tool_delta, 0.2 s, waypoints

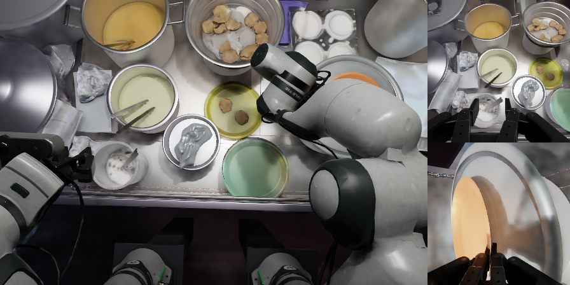R 369 902 273, 74 66 -15, -65 75 13, 5. L -283 521 47, 0 88 48, 100 3 -5, 44. Camera 1113, -1 99 13, 100 1 0

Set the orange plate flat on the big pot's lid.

R500507498499500500516 L500500500500500500501
